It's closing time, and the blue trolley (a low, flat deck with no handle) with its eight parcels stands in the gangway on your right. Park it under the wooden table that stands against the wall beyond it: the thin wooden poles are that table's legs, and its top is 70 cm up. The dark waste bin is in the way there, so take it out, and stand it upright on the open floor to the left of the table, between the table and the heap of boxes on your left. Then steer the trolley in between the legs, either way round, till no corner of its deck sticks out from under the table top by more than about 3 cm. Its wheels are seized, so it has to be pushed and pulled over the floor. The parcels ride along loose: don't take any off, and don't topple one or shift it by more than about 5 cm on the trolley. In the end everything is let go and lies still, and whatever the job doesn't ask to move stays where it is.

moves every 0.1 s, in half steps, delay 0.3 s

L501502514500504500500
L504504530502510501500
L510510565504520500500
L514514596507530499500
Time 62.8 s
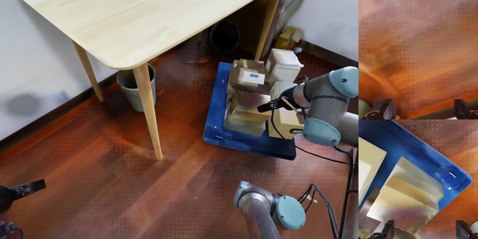C556 R591646364485588545406502465087 L383646284482587545406499465087

L519522636509544500500
L523528667512554500500
L527530690513562500500
L528530704513566500500
L530532712513568500500
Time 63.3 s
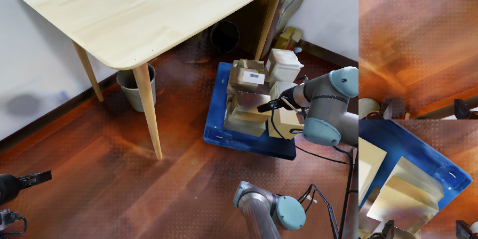C556 R591646364485588545406502465087 L384647295488586549403500476087

L530532717515568501500
L533534716516568500500
L536534715516568500500
L544536713516568500500
L550536709513566500500
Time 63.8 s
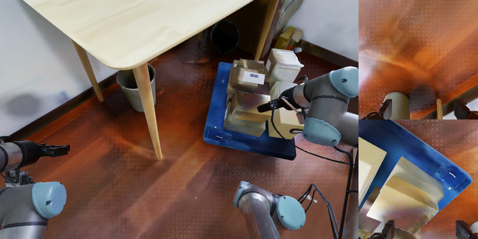C556 R591646364485588545406502465087 L389652325506583556401500510087

L558536707513564500500
L566536705513564500500
L577536701513562500500
L585536696513562500500
L594538692513560500500
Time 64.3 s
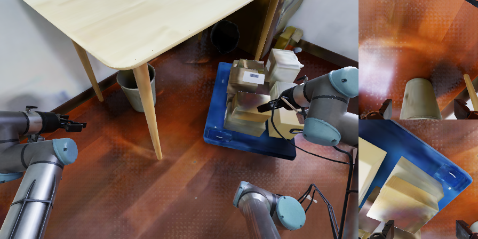C556 R591646364485588545406502465087 L396657357526579556410499543087

L602538690512558500500
L610540687512556500500
L616540684512556500500
L620540681512554500500
L622540678512554500500
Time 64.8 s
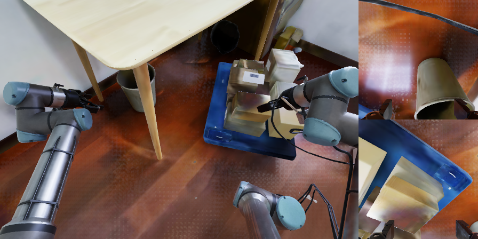C556 R591646364485588545406502465087 L408662387543575550428495569087

L613536664510550499500
L605534650509546500500
L585528619507536499500
L567524594507528499500
L545516559504520500500
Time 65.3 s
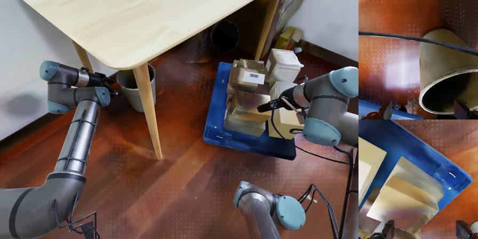C556 R591646364485588545406502465087 L425668414556573540450490586087

L528510536503512499500
L517506518500506500500
L509504509
L504502505
L504502502
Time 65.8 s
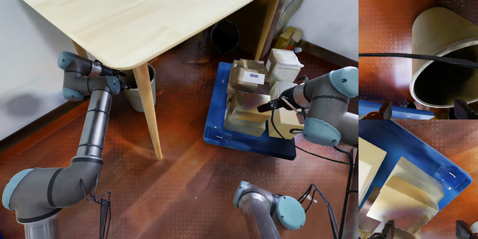C556 R591646364485588545406502465087 L435671427561571534463488592087

hold
hold
hold
hold
hold
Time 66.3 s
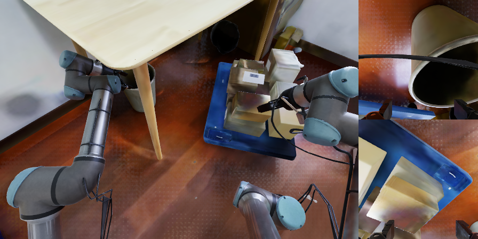C556 R591646364485588545406502465087 L436671428561572534463488592087

L508510498502504501467
L518520496500506500467
L534538491502510501467
L547550489500512500490
L548556492500512500474
L547556494501510498489
L539556499501508498495
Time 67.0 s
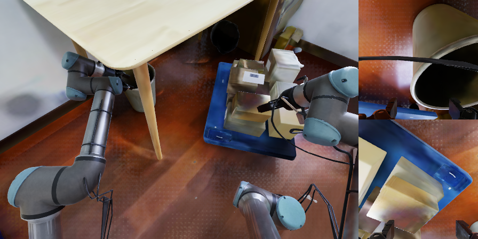C556 R591646364485588545406502465087 L438674428562572532465488593068

L533556502503504499495
L528554506502502501460
L523554508500502500460
L517542507500500500460
L511530506500500500460
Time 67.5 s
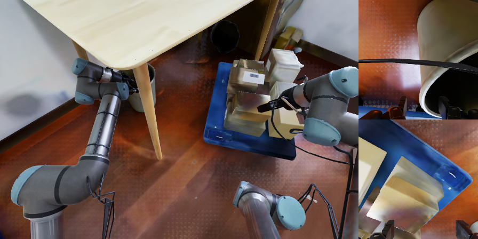C556 R591646364485588545406502465087 L444683427564571530470488595050

L505518503500500500462
L502510501500500500478
L500508500499500502490
L500508500497500501490
L500508500497500501490
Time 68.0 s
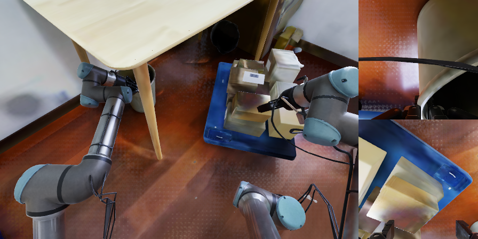C556 R591646364485588545406502465087 L447688428564571530470487595010

L500508500
L498498495
L497490489
L493472480
L490454472
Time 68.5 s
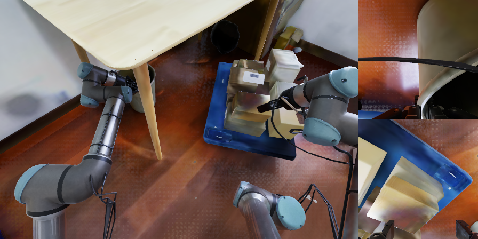C556 R591646364485588545406502465087 L447688428564571530470487595010

L488446471
L488442473
L490454481
L493466487
L495478493
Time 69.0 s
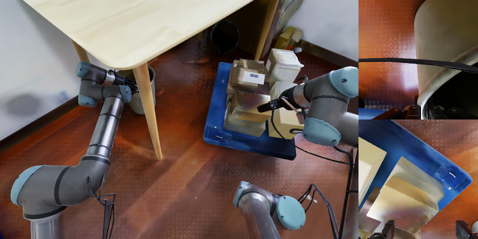C556 R591646364485588545406502465087 L446685425564572529470488595010

L497484496
L496486498
L498488499
L498492499
L500496500
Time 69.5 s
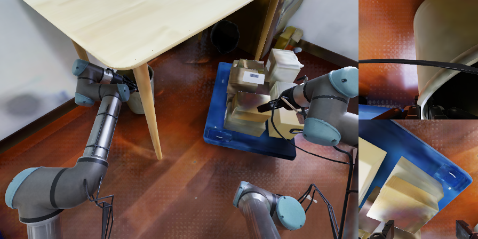C556 R591646364485588545406502465087 L445681424563572529470488595010

hold
hold
hold
hold
L490502490500498500490
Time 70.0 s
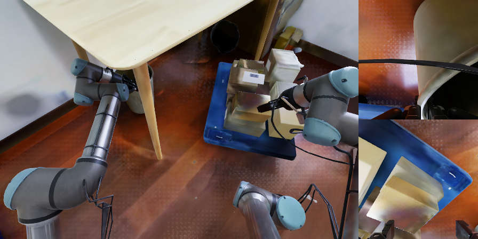C556 R591646364485588545406502465087 L445680423564571529470488595010

L480502478500494500490
L453498449500488500490
L429496425500484500490
L400494395500476500490
L377492370500472500490
L363492350500466500490
L353492338500464500490
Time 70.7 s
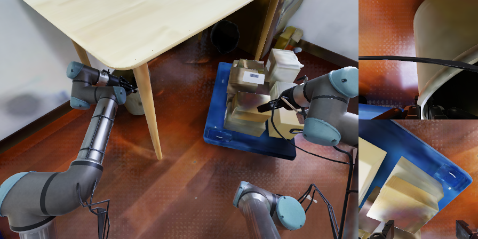C556 R591646364485588545406502465087 L441680418562571532467488593010

L351494330500460500490
L351496326500456500490
L355498323500452500490
L357502320499448502490
L360504317499444502490
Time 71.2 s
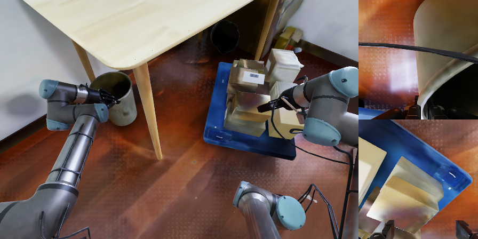C556 R591646364485588545406502465087 L420678397556571542451487586010

L361504315499442502490
L362506314500440500490
L362506314500440500490
L362506314500440500490
L364506315500440500490
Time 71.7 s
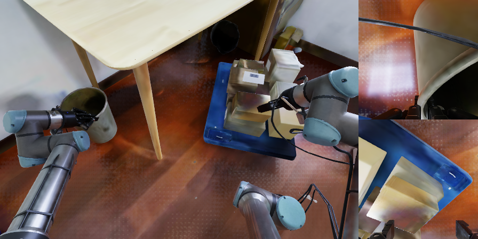C556 R591646364485588545406502465087 L399677370542571556430487570010

L364506315500440500490
L366506315500440500490
L379512334498446499490
L393516353498454499490
L425532395498466499490
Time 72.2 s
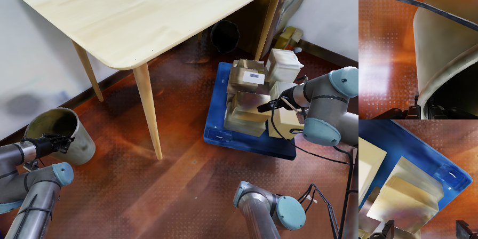C556 R591646364485588545406502465087 L378678342523571566412487545010

L452546433500478500490
L473550462500488500490
L485550481500494500490
L493538492
L496528495
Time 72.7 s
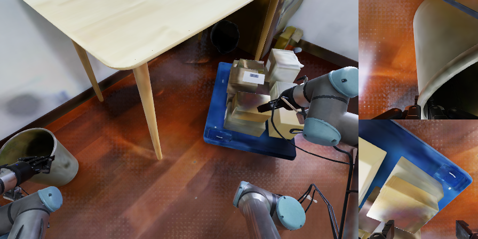C556 R591646364485588545406502465087 L364681323509571570404487525010

L496518498
L498512499
L498508499
L498506499
L498506499
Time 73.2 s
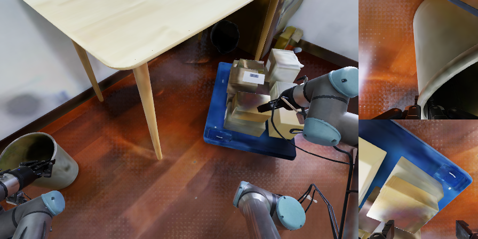C556 R591646364485588545406502465087 L363685321507571570404487523010

L498504499
hold
hold
hold
hold
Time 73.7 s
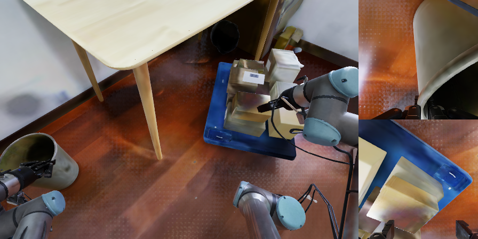C556 R591646364485588545406502465087 L363686321507571570404487523010

R513500505500496500500 L502500501500500500540
R527502510500494500500 L502500501500500500540
R561502522500486500500 L502500501500500500540
R589504533498480499500 L502500501500500500540
R627504546498470499500 L500486496500500500540
R656506557498462499500 L500474491500500500526
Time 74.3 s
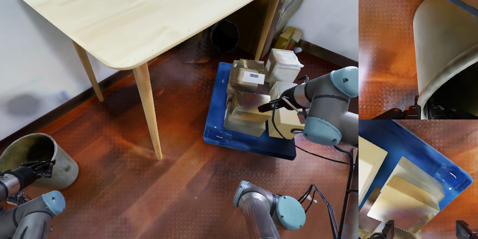C556 R592646365484588545407502464087 L362686321507571570404487523015

R679506565498458499500 L499450481500500500511
R693508568498454499500 L496428473500500500509
R701508570500454500500 L496412466500500500532
R704508572500452500500 L494402460500500500528
R707508572500452500500 L495392451500500500527
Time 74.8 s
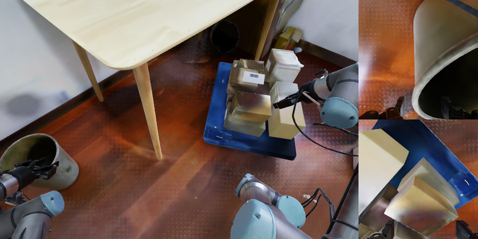C556 R611647372478589541414502450087 L363684320507571570403487523058

R709510573498452499500 L494382444500500500527
R709510573497452501500 L494378440500500500516
R709512573497452501500 L493378437
R698520571497452501500 L496396445
R689528571498454499500 L496412452
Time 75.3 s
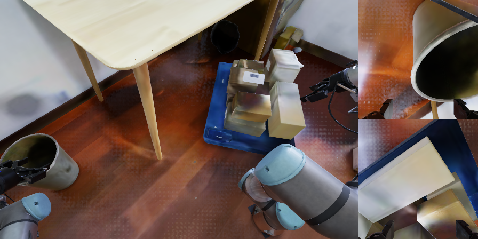C556 R641648383469589533429502430087 L362669314507572569403487523087

R664552567498456499500 L498440467
R642572561498458499500 L500462479
R607604554498462499500 L500478488
R580628550498466499500 L500488496
R546658545498470499500 L499494497
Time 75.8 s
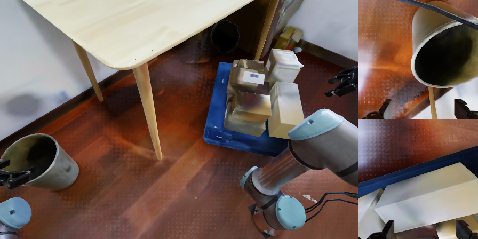C556 R670651394463590524448501415087 L361655306507572569403487523087

R520680543498474499500
R501698539498476499500
R490708535500478500500
R485696533500480500500
R483682527500482500500
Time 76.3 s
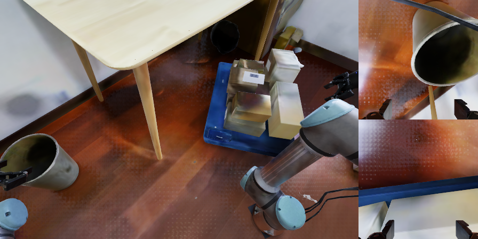C556 R682668400460590517462500408087 L361653306507572569403487523087

R484648521500484500500
R486616517500488500500
R490578510500492500500
R493548508
R495528504
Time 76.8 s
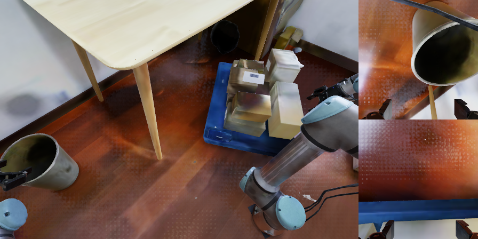C556 R680698406458590512473500404087 L361652305507572570403487523087

R497514501
R497508501
R498504499
R500504500
hold
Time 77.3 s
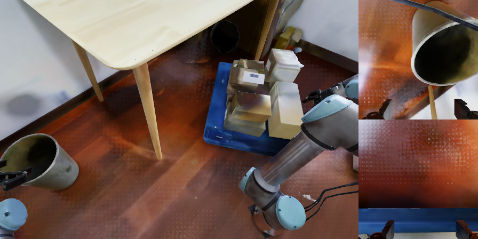C556 R679706407458590511475501403087 L361652305507571570403487523087

hold
hold
hold
hold
hold
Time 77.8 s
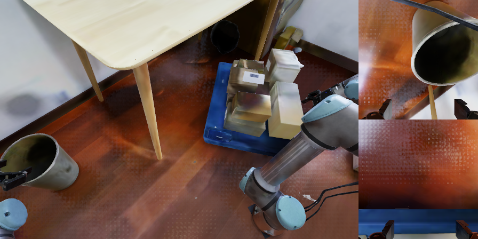C556 R679706407458590511475500403087 L361652305507571570403487523087

R499510502
R497522501
R495548502
R492570502
R486586504
R481596506
R474582506
R471568507
R464546508
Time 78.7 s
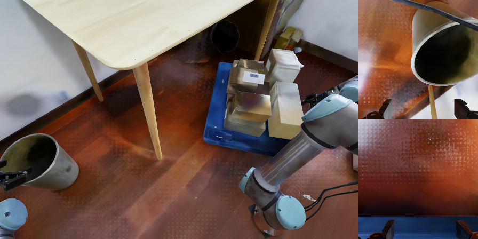C556 R678714407458590511475500403087 L361653305507572570403487523087

R461528509
R456516510
R452508508
R435502506500504500500
R421498503500508500500
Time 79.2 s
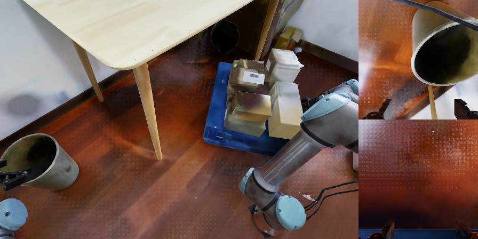C556 R674723408458590511475500403087 L361653305507572570403487523087

R399498502500512500500
R384498500500514500500
R371498503500516500500
R364498503500516500500
R360498506500516500500
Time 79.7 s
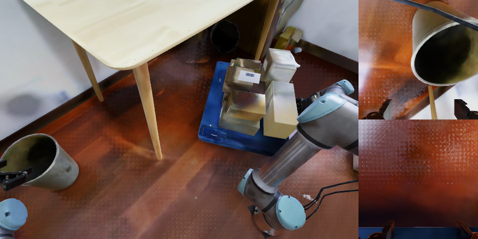C556 R664724409458590512473500404087 L361653305507572569403487523087

R359498508500516500500
R360496510500516500500
R361496513500516500500
R360496515500516500500
R361496518500516500500
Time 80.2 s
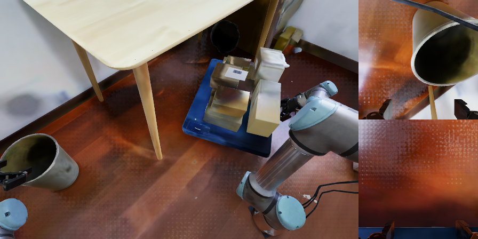C556 R644724410460590515465500406087 L361653305507572569403487523087

R360498519502516501500
R361498522502516501500
R361498525502516501500
R363496526500516500500
R362496527500516500500
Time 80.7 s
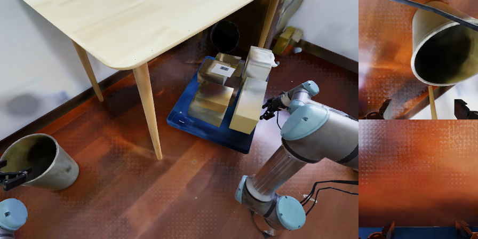C556 R623724412461590518457500410087 L361653305507572569403487523087

R363496530500516500500
R364498533500516500500
R365498536500516500500
R364500537500516500500
R365500538500516500500
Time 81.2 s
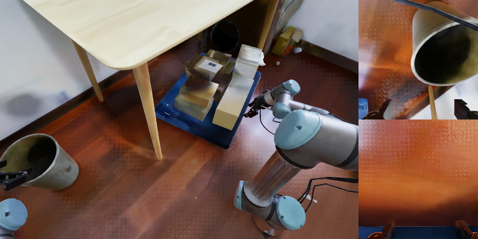C556 R603724416463590521450500413087 L361653305507572569403487523087

R365498543502516501500
R367498544502516501500
R368500546502516501500
R369500549500516500500
R369500552500516500500
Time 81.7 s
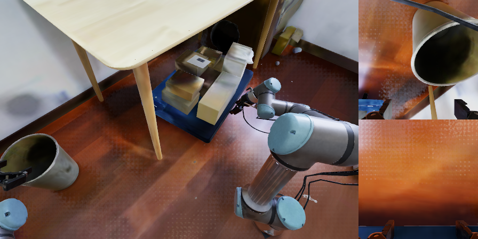C556 R583724422465590524443500418087 L361653305507572569403487523087

R370498555500516500500
R377498554500514500500
R383498552500514500500
R403498545500512500500
R421500537502510501500
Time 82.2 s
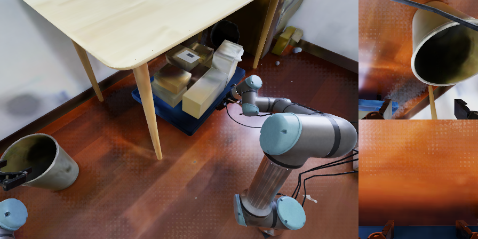C556 R563724430467590527436500423087 L361653305507572569403487523087

R445500525502506501500
R466500516
R482500508
R491500504
R496498503
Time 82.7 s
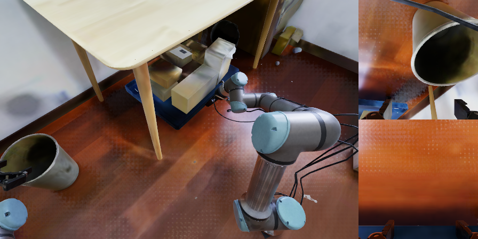C556 R550724436468590530432500427087 L361653305507572569403487523087

hold
hold
hold
hold
hold
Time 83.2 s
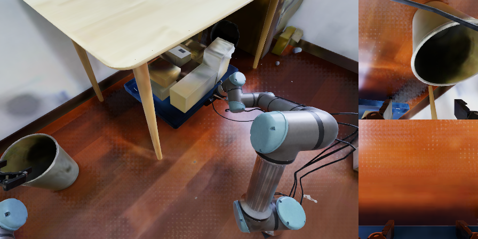C556 R548724437468590530432500427087 L361653305507572569403487523087

R510500490
R519500481
R539494462
R559488446
R574466431
R586448422
R588438418
R585432419
R572442430
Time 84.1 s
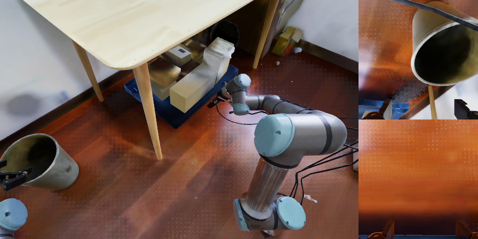C556 R554722431468590530432500427087 L361653305507572569403487523087

R558450443
R540468460
R525480475
R512490486
R507494492
